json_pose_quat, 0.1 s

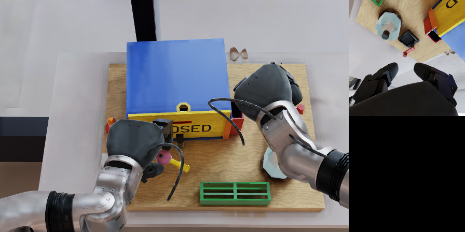R 377 -139 193, 29 -39 -87, 71 70 -7, 28, tips -12 58 127, -12 94 124, -47 34 57. L 297 46 144, 5 -47 -88, 92 -32 22, 25, tips 25 60 120, 28 92 125, 51 33 44. Camera 3 2 892, 45 3 -89, 4 -100 -1
{"right": {"position": [0.377, -0.139, 0.193], "rotation": [0.216, 0.366, 0.896, -0.129], "gripper": 0.028, "thumb": [-0.012, 0.058, 0.127], "index": [-0.012, 0.094, 0.124], "middle": [-0.047, 0.034, 0.057]}, "left": {"position": [0.297, 0.046, 0.144], "rotation": [0.216, 0.803, 0.542, -0.117], "gripper": 0.025, "thumb": [0.025, 0.060, 0.120], "index": [0.028, 0.092, 0.125], "middle": [0.051, 0.033, 0.044]}}

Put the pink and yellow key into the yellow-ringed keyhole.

{"right": {"gripper": 0.034, "thumb": [-0.012, 0.059, 0.127]}, "left": {"position": [0.312, 0.042, 0.177], "rotation": [0.205, 0.871, 0.446, -0.032], "gripper": 0.000, "index": [0.028, 0.093, 0.125]}}
